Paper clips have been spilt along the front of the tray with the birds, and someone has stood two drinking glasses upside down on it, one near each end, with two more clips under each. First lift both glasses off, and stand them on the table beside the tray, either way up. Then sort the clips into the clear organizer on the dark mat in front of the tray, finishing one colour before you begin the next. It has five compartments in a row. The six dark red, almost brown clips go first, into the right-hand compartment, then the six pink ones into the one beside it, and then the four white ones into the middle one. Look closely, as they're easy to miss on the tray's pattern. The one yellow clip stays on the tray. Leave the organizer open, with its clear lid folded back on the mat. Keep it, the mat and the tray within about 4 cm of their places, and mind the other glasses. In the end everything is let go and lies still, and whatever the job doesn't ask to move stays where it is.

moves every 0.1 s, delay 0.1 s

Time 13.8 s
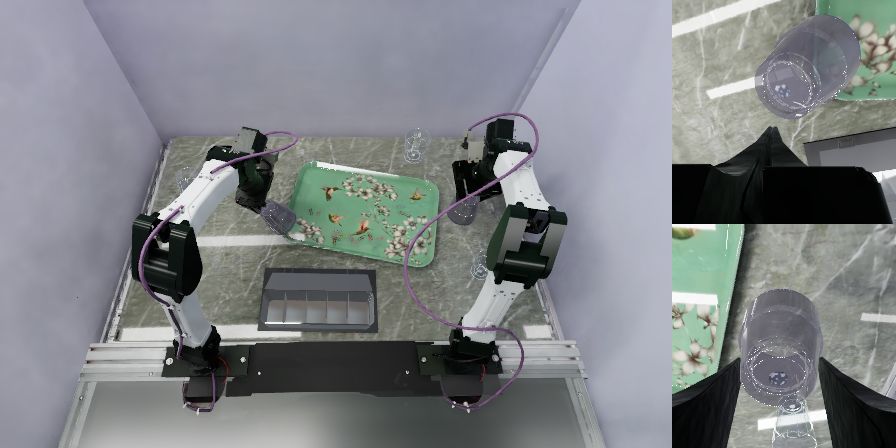C559 R588707398498593536599498512060 L443709383505594534597504476000

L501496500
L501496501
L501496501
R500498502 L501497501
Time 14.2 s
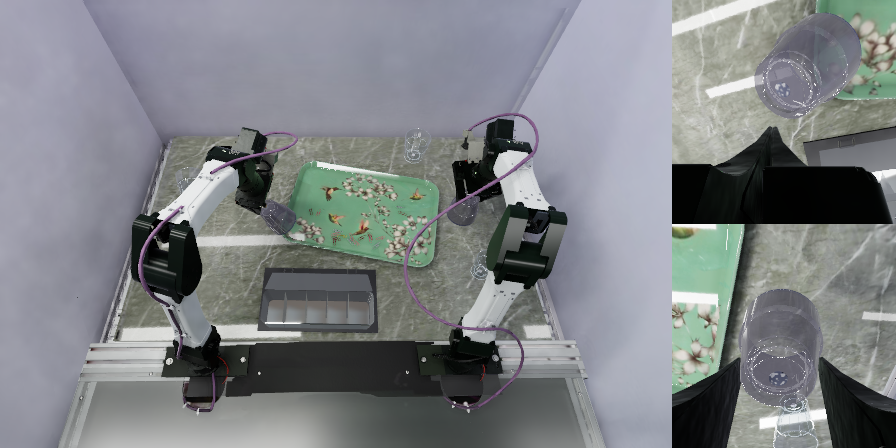C559 R588708398497593536599498512060 L443709383505594534597504476000

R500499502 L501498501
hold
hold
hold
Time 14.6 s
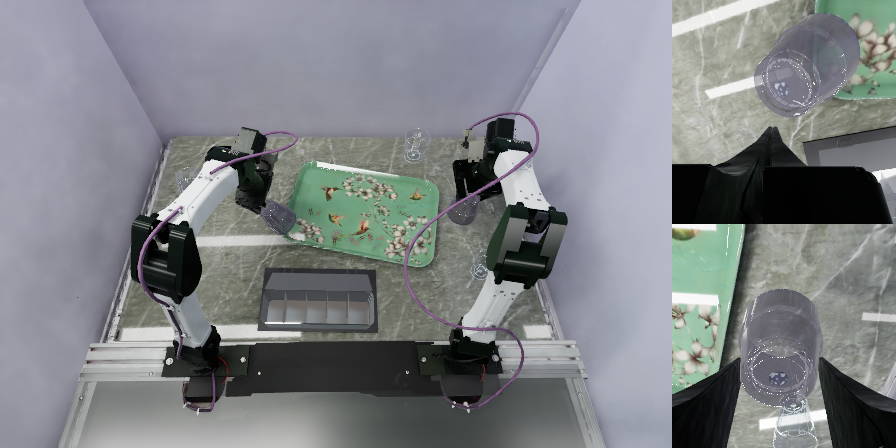C559 R588707398498593536599498512060 L443708383505594534597503476000

R505502499 L500495501501501497540
R509502498 L499492501501501494540
R517504497501499500490 L497485502501501483540
R524506495 L496480504501502474540
R524512494502496500490 L497482509501504467540
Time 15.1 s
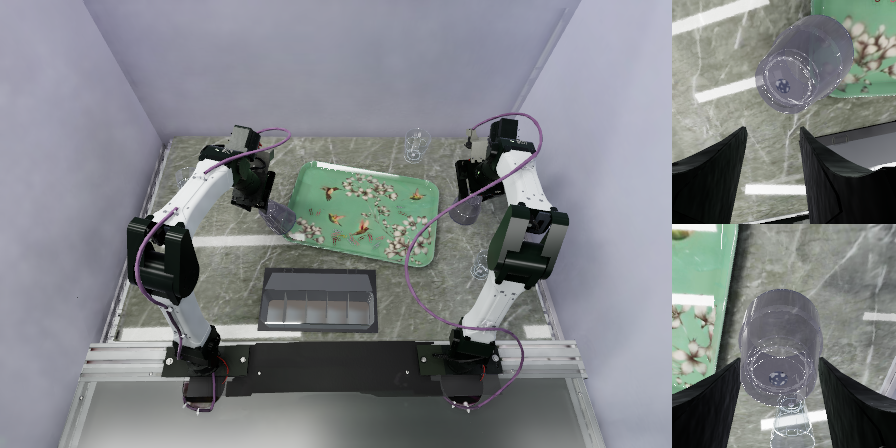C559 R590707398498593537599498510060 L442706383513593535597495478049

R519518495502494500490 L501487513502506465530
R510525496502493500490 L508493515502508469509
R503526499502493500490 L512497517503508472500
R500524502503494500490 L514502516502508481500
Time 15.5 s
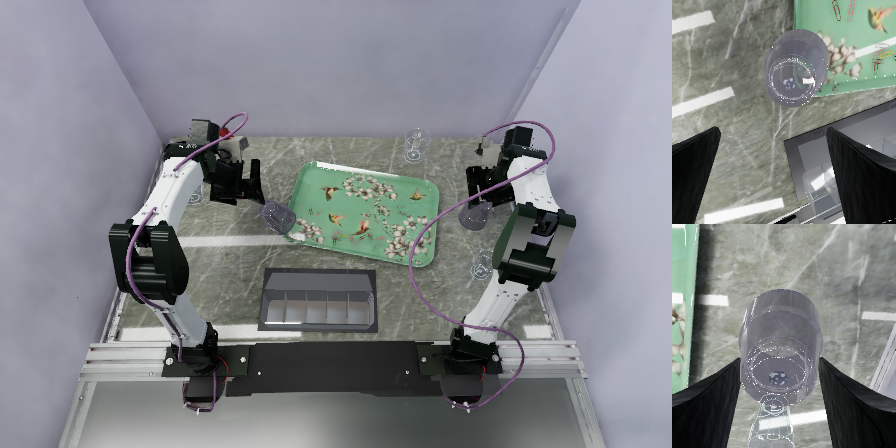C559 R597711396497593536599499511060 L439702386538585537592467480086

R500521503503495500490 L512506516501507488500
R500517504503496500490 L509506513501506493500
R499514503502497500490 L507503512502505496500
R499511502501497500490 L505502510502504497500
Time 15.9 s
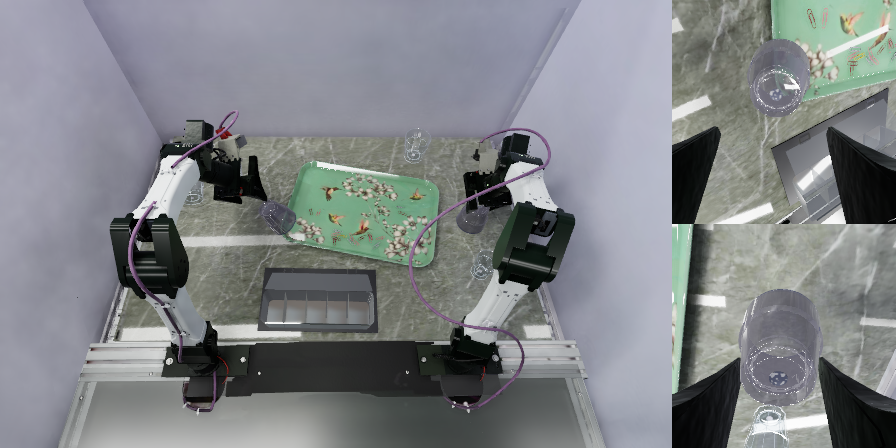C559 R597716396496592538599499514060 L442703388549580535587456478086

R499510500 L504503510502504498500
R499510499 L503504509502504498500
R499510499 L503505509502504498500
R498510499 L503505507501503499500
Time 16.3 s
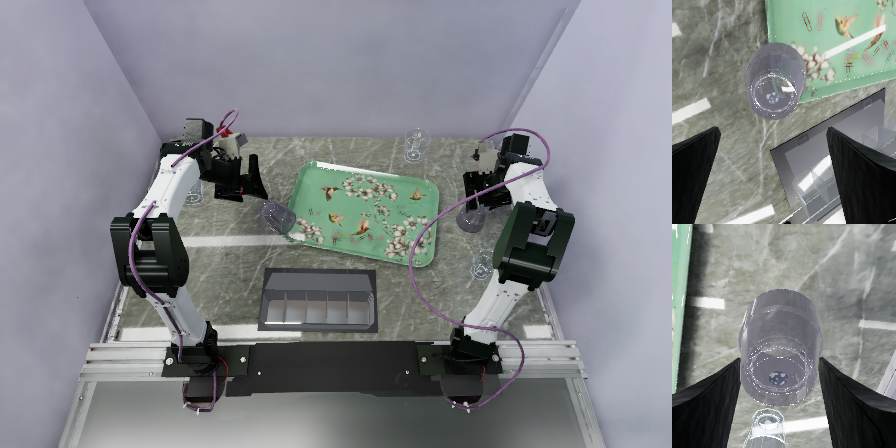C559 R597716397496592539599498514060 L442702389551579535586455476086

R499509498 L501504505
R499506498 L501500503
R499502499 L501498501
R499503499
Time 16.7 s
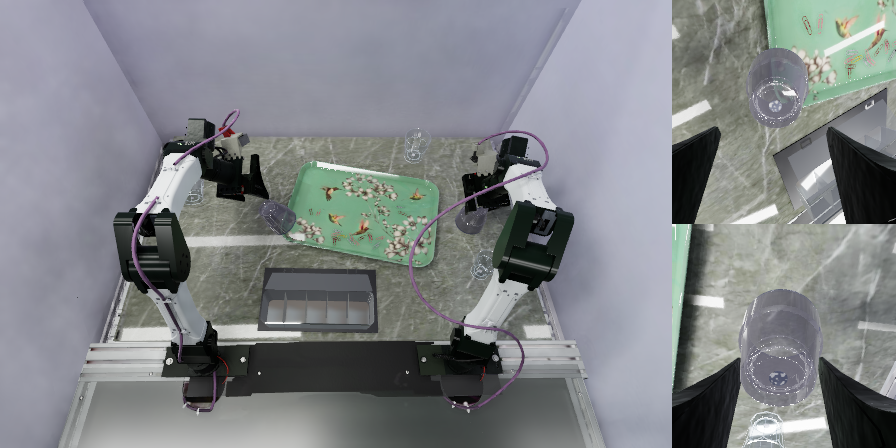C559 R597718396495592539599499516060 L443704391552578535585455474086

R500503499
R500503499
R500502499 L503504500
R500502499 L505509500
R500502499 L511519500499500500500
R500502499 L516529498497500500500
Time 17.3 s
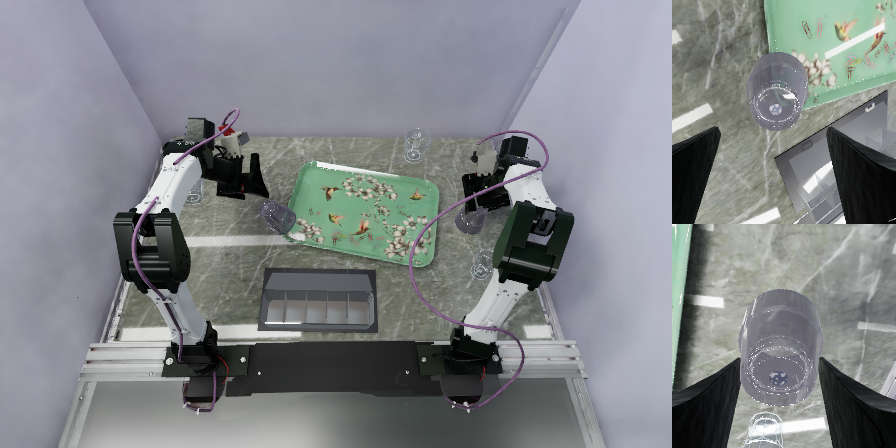C559 R597718396495592539599499516060 L443704392552577536585455473086

R500502499 L518537495495500500500
R500502499 L517538494494499500500
R500503499 L512534496495498501500
R500503499 L509529496496497501500
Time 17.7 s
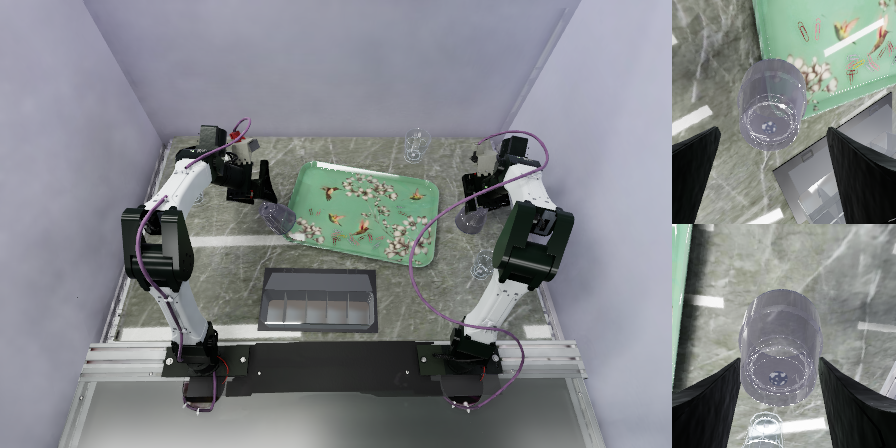C559 R597718396495592539599499516060 L448711392554577534584454471086

R500502499 L506523497497497501500
R500502499 L503520496497497502500
R500502499 L501517496497497502500
R500502499 L501515495496497502500
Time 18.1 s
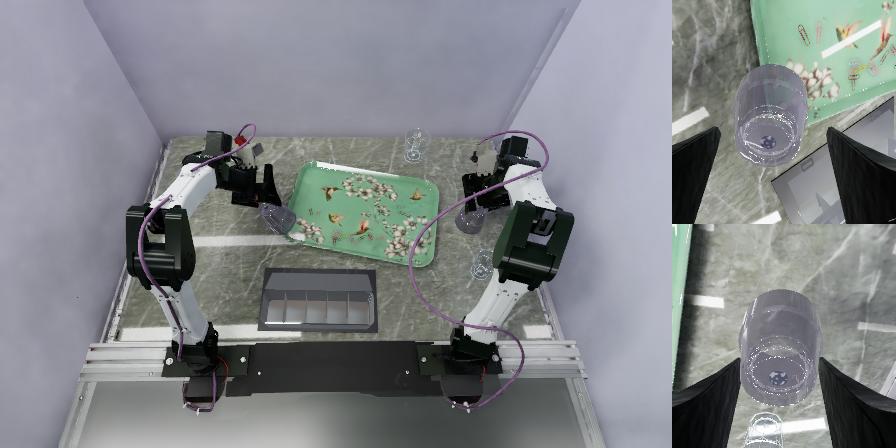C559 R597718396495592539599499516060 L450714392555576535584453471086

R500502499 L499515494496497502500
R500502499 L499515493495497503500
R500502499 L499515493495497503500
R500502499 L499514492495497503500
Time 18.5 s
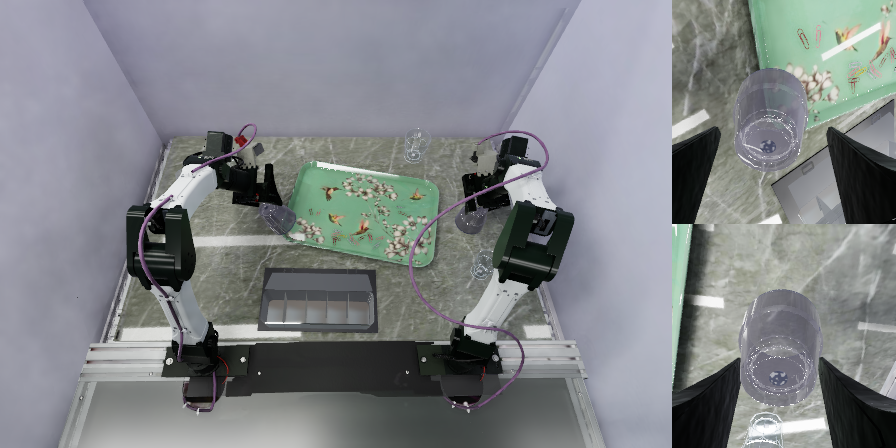C559 R597718396495592539599499516060 L451714393554576536584454471086

R500502499 L499513493495498502500
R500502499 L498509496497498502500
R500502499 L498504499
R500502499 L499501499
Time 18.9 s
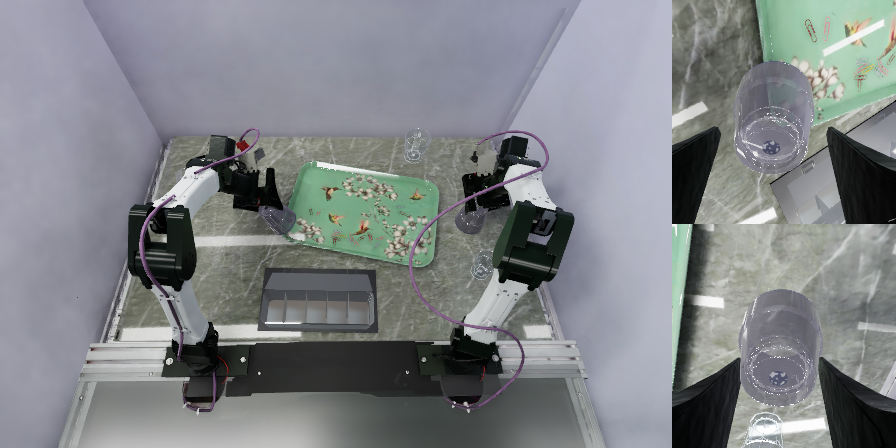C559 R597718396495592539599499516060 L450717391552578533585454475086

R500502499
R500502499
R500502499
R500502499
R500502499
R500502499
R500502499
R500502499
R500502499
R500502499 L500499500500501499492
R500502499 L500498500500501499492
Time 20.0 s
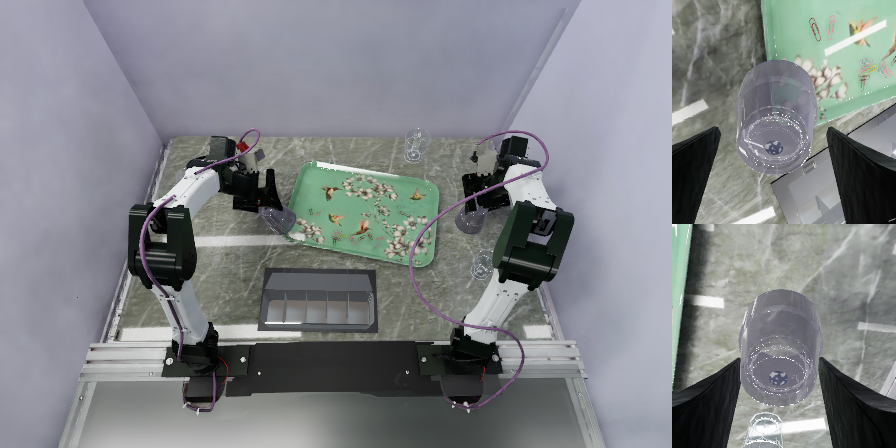C559 R597718397495592539599499516060 L450718390551579533586455476085

R500502499 L500499500500501499484
R500502499 L501499500500501499484
R500502499 L501499500500501499484
R500502499 L501499500500501500484
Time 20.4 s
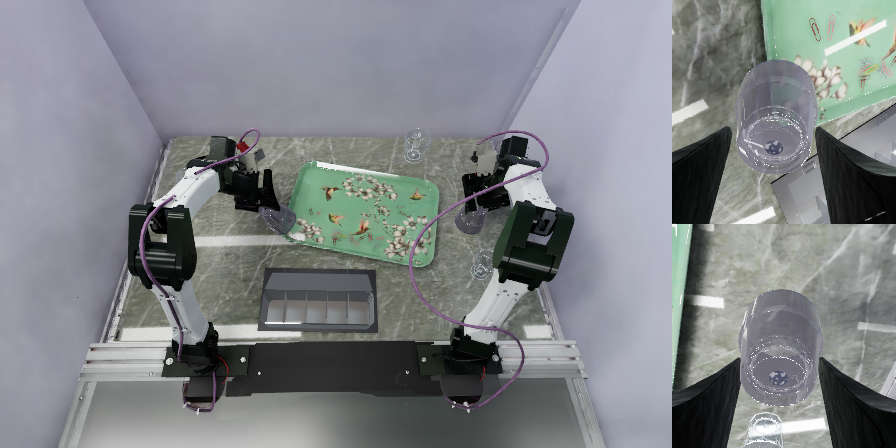C559 R597718397495592539599499516060 L450718390551579533586454476065

R500502499 L501499500500501500484
R500502499 L500500500500500501484
R500502499 L499499501500500500492
R500502499 L499499501500500500492
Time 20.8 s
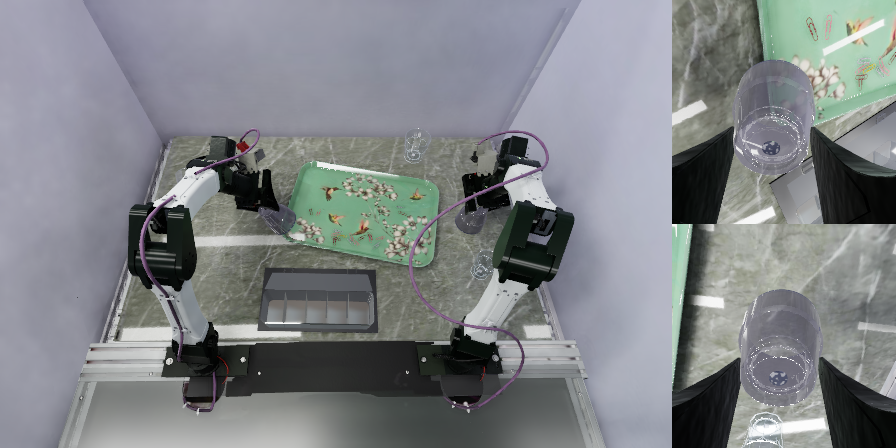C559 R597718397495592539599499516060 L451718390552579533585454475059

R500502499 L499499501500500500492
R500502499
R500502499
R500502499
R500502499
R500502499
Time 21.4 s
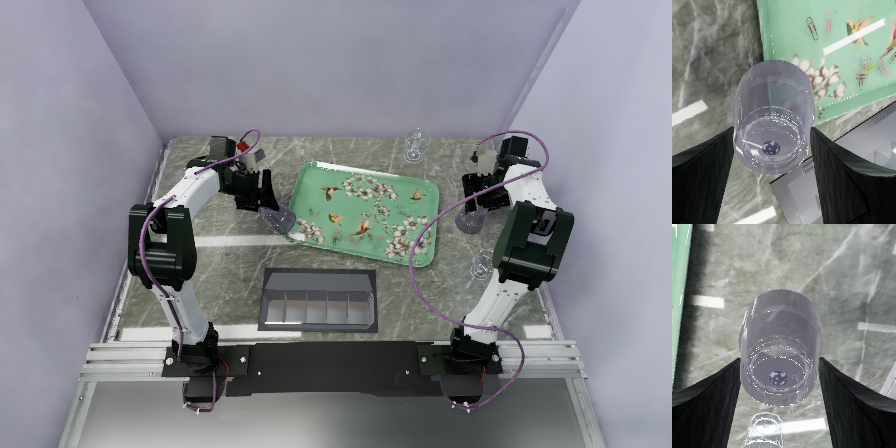C559 R597718397495592539599499516060 L450718390552579533585454475059

R501502499
R501502499
R501502499
R500502499
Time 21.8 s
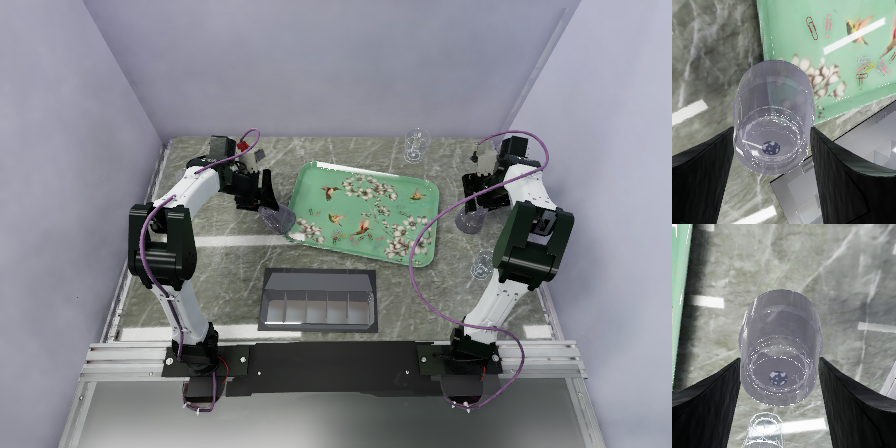C559 R597718397495592539599499516060 L450718390552579533585454475059

R500502499 L499496500
R500502499 L499492500
R500502499 L497485499501500502490
R500502499 L495481498501500504490
R500502499 L490481495501500508490
R500502499 L486483491502500511490
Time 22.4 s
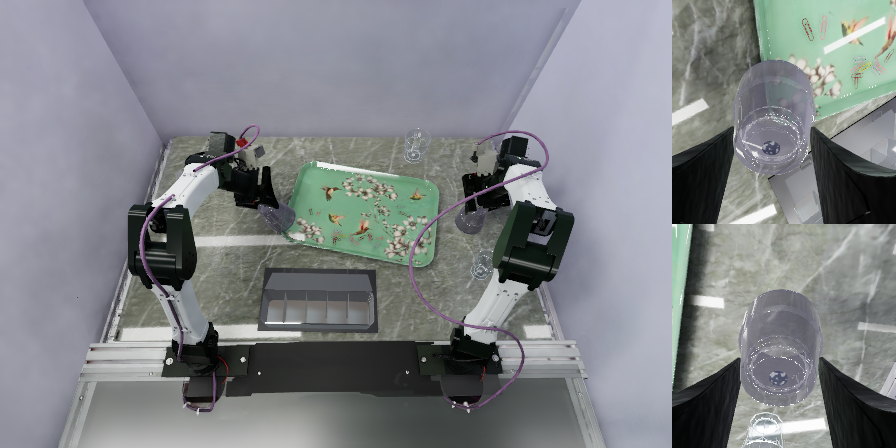C559 R597718397495592539599499516060 L450715391552579532585455474059

R500502499 L481487486503499516490
R500502499 L477487482504499520490
R501502499 L473487479506499524490
R501502499 L470490476506500527490
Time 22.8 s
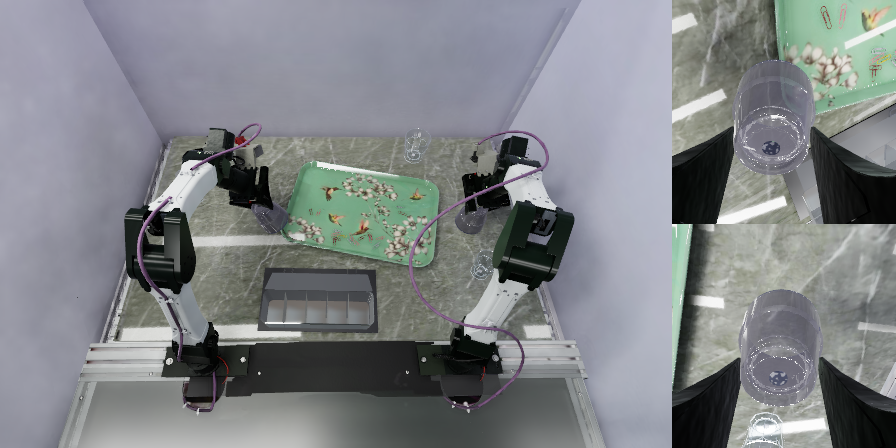C559 R597718397495592539599499516060 L445712389541585533590466474059

R501502499 L467497474504499528490
R500502499 L466503473502498527490
R500502499 L466508475501498524490
R500502499 L468510477502498521490
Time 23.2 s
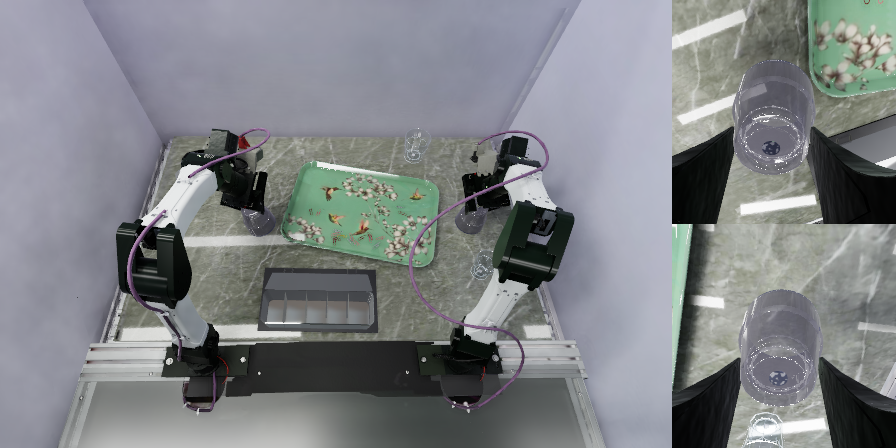C559 R597718397495592539599499516060 L439709384522590537595488472059

R500502499 L472513481502498515490
R500502499 L476515485502499510490
R500502499 L482517492504499507490
R501502499 L487518498505499505490
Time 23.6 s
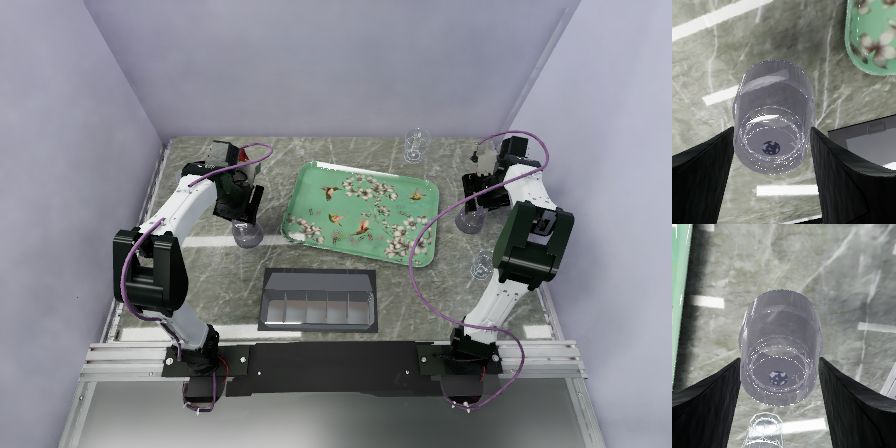C559 R597718397495592539599499516060 L433714377511593534596499471059

R501502498 L489515502506498504490
R501502499 L490511505506498503490
R500502499 L491506506506498502490
R500502499 L491506504505498502490
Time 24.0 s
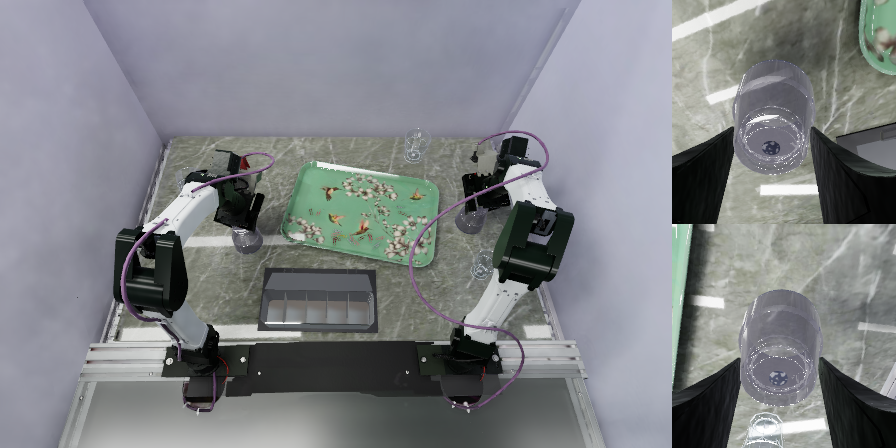C559 R597718397494592539599499516060 L432719376510593535596500471059

R500502499 L491505502504498503490
R500502499 L491504500503498503490
R500502499 L492503500503498503490
R501502499 L492503500503498503490
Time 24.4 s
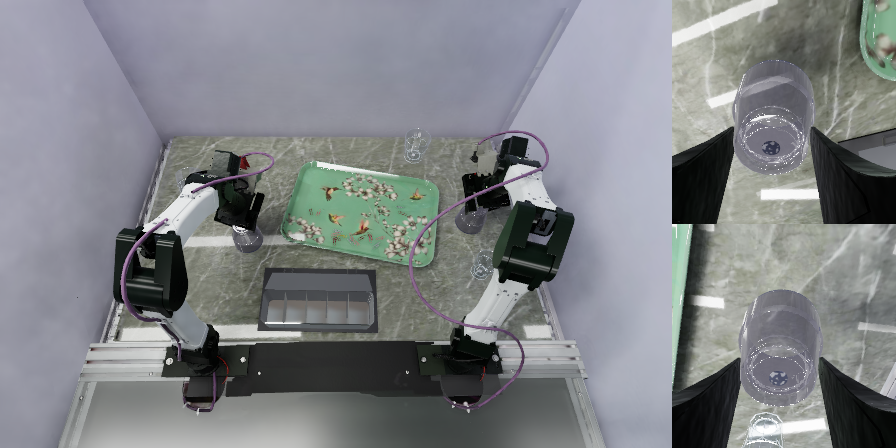C559 R597718397494592539599499516060 L432719377510593536596501471059

R501502498 L491503500503498503490
R501502499 L491503500503498503490
R500502499 L492503500503498502490
R500502499 L493504500502498502490
R500502499 L493504501
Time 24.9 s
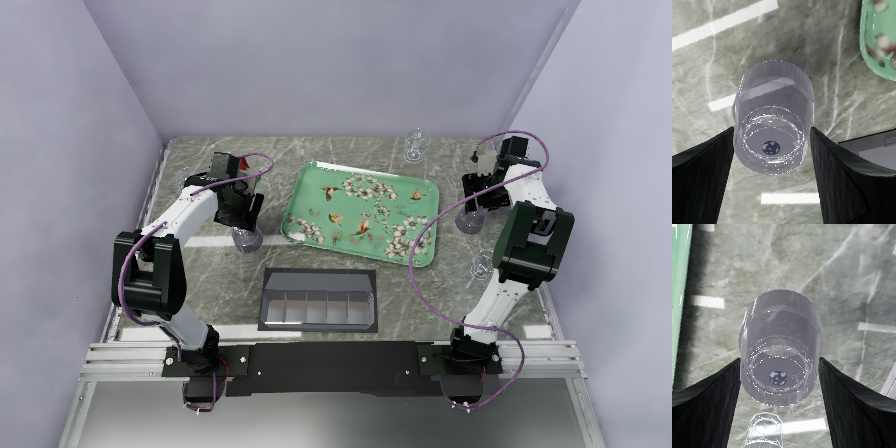C559 R597718397494592539599499516060 L432719377511592538596501471059

R501502498 L494504501
R501502499 L494504500
R501502499 L494504500
R500502499 L495504499
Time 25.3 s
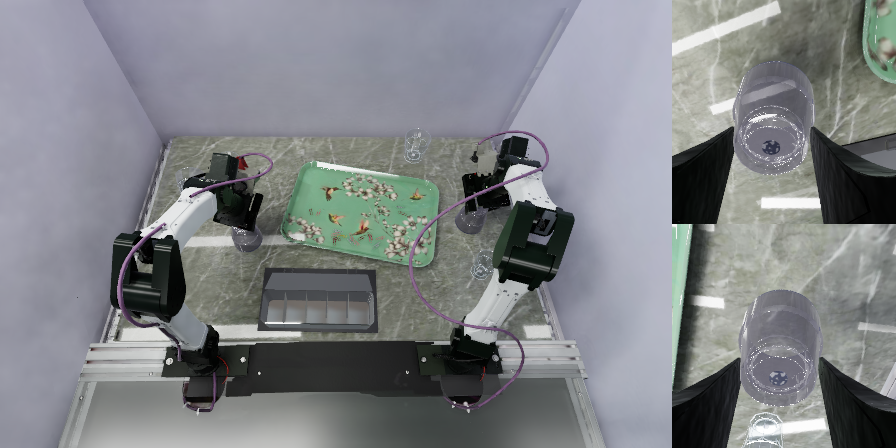C559 R597718397494592539599499516060 L431719378510591540596502472059

R500502499 L497504497497499502490
R500502499 L499503496497500501490
R501502499 L501503496497501501490
R501502498 L501503496497501500490
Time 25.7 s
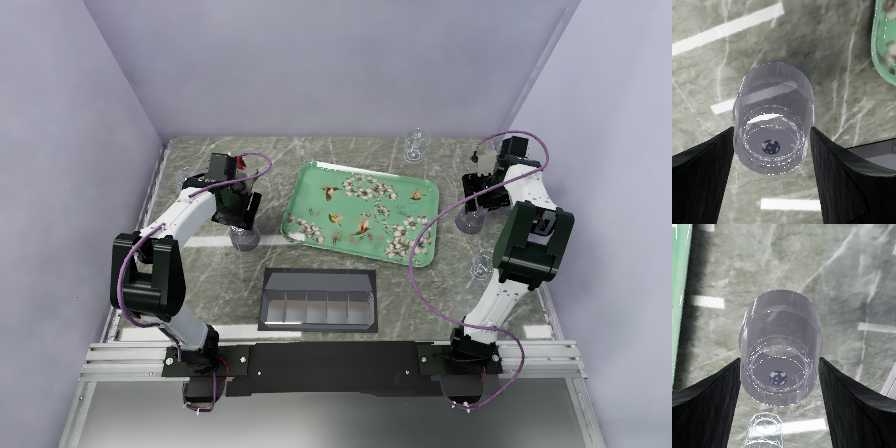C559 R597718397494592539599499516060 L430719378508591541596503473059

R501502499500501500527 L501503496497501500529
R500502499500501500527 L501503496497501500529
R500501498500500500522 L502502497498501500524
R500498500 L504496499
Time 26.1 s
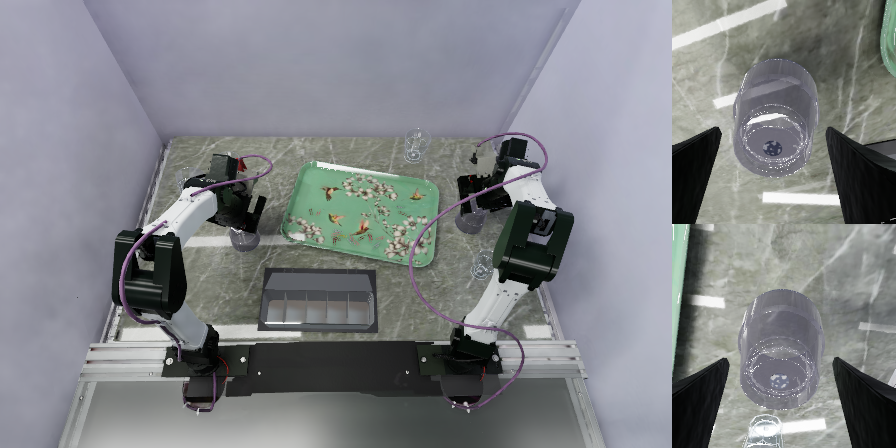C559 R597719396494592539599499516085 L429721377506592538596505473086

R501497500 L504493502
R500497500 L505493502502500498500
R500497500 L504494502
R500491500 L504488502
R500485500 L503482503
R499471500 L503467502502500498500
R499457501 L502452503504500498500
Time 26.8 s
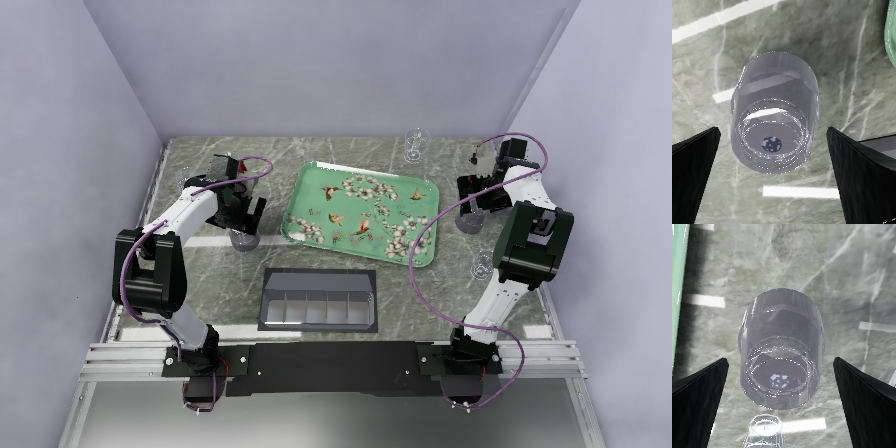C559 R596718396494592538599499517086 L429721376506593536596505473086

R492452502501498500500 L501445497508500497500
R484455500500496500500 L498447488511500496500
R469469497498492500500 L494459475513500495500
R454478498498488500500 L491468470514500494500
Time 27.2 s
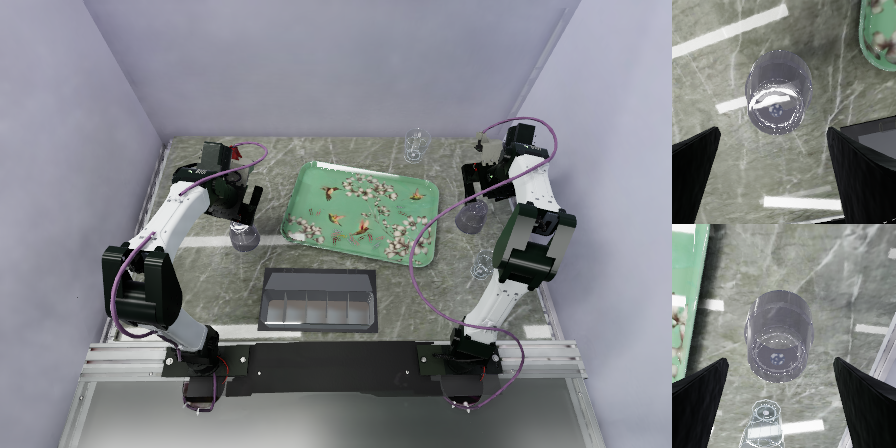C559 R596708399494592540598498518086 L429706376507589545596506473086

R437486501499480500500 L489484468510501495500
R428489504500475500500 L492491474507501496500
R426490507501470500500 L496496485504502497500
R425491509502468500500 L498500490501502498500
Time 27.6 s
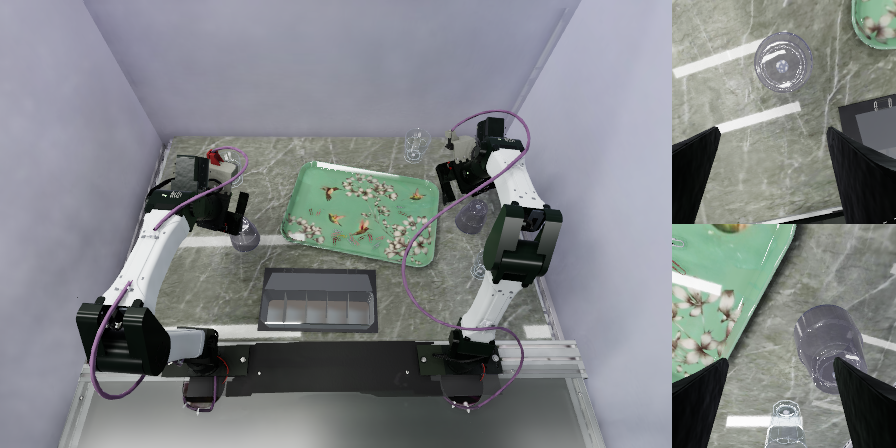C559 R577707399487592536593499537086 L425698367510583555597505475086

R432495509501469500500 L500503494
R439502507499471500500 L500505496
R450510503498475500500 L501505497
R458513501498479500500 L501504498
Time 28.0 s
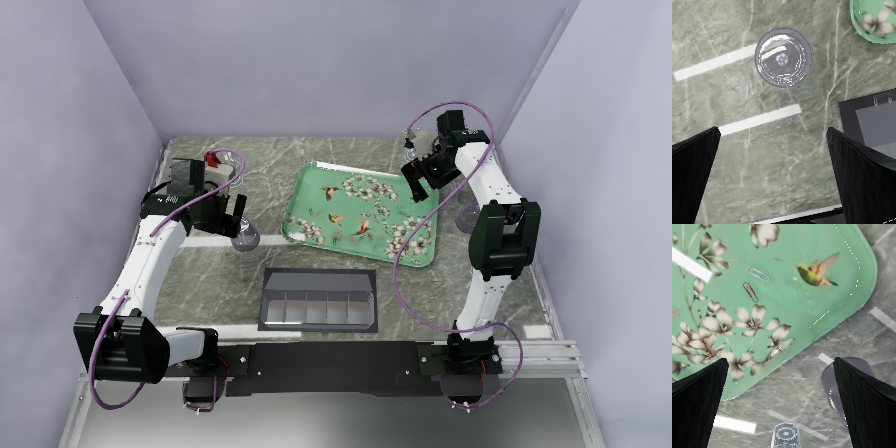C559 R555706402476591532577498564086 L425697365511582556596505474086

R468521500498481500500 L501504498
R475528501499482500500 L501504498
R483536502500483500500 L500503499
R489542501500484501500
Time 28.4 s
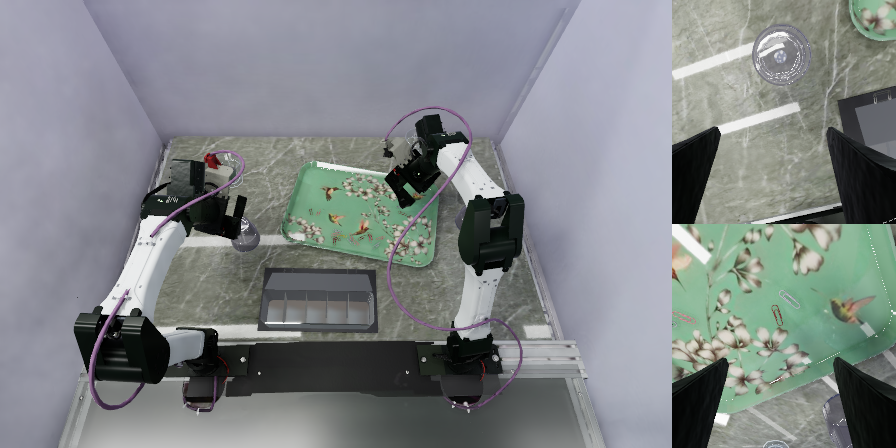C559 R546712401471592526564499577086 L425698365511583555596504473086

R492541499500487501500
R493537501501489501500
R494526503502492501500
R494517504502495501500
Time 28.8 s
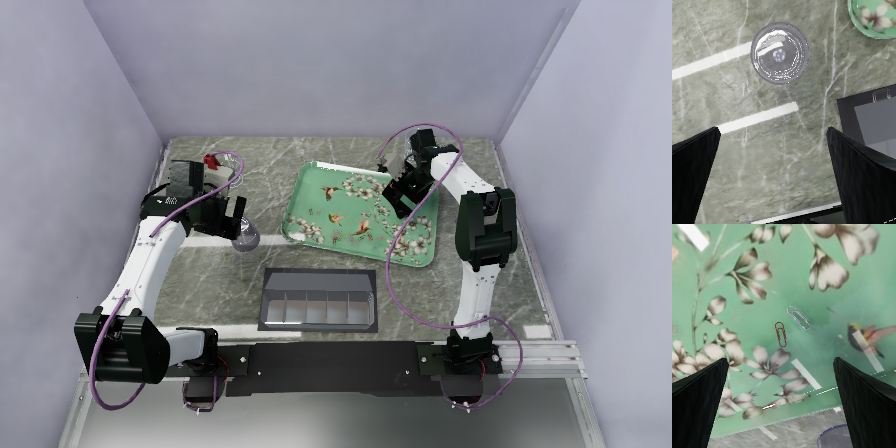C559 R546724400469593521555500584086 L425698365512583554596504473086

R494510503501497502500
R494506501
R495506498
R496506497
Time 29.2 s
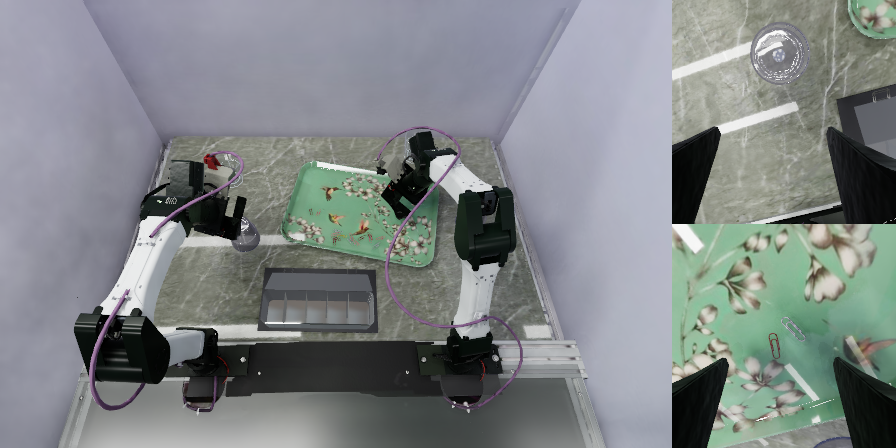C559 R545726401468592523553497585086 L425698365512583554596504473086

R496506496
R496506496
R497506496
R497504497
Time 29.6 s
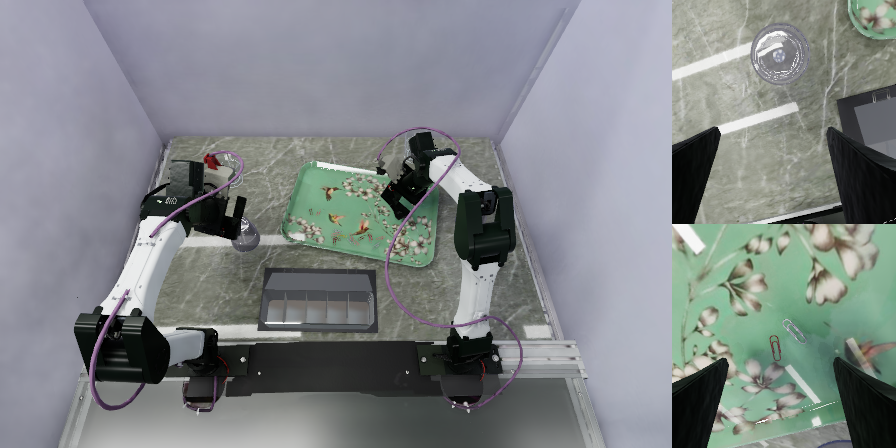C559 R545726401467592522553498585086 L425698365512583555596504473086

R498502498
R498500499
hold
hold
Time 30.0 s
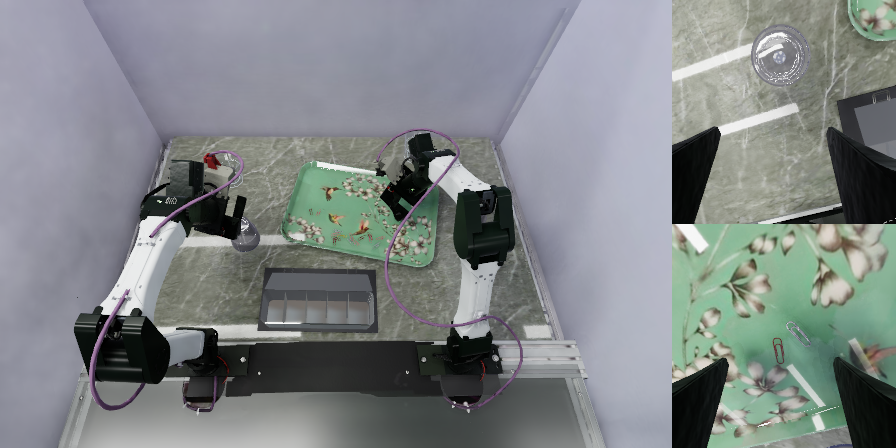C559 R544727401467592521552500585086 L425698365512583555596504473086

hold
hold
hold
R501500500500500499460
R501500500500500499460
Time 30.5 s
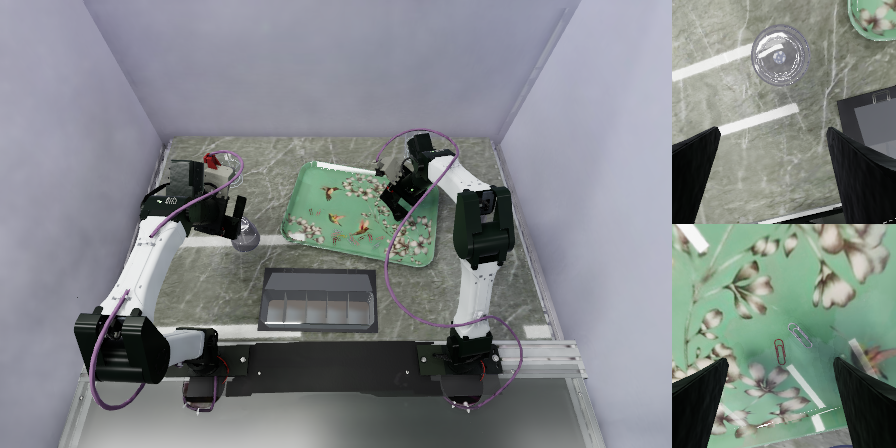C559 R544727400466592521552500585080 L425698365512583555596504473086

R501499500500500499460
R501500500500500499472
R501499500500500499477
R501499500500500499489
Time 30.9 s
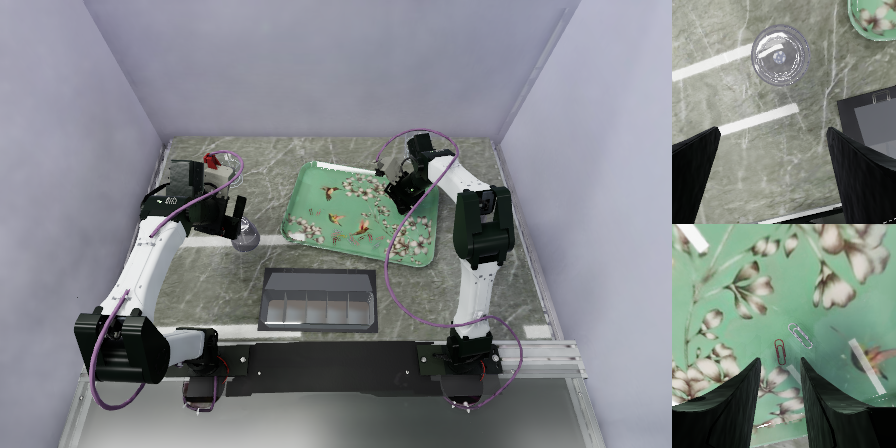C559 R544727400466592521552500585026 L425698365512583555596504473086

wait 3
R501503499
R500507499500502500500
R499507499
R499510500
R499510502
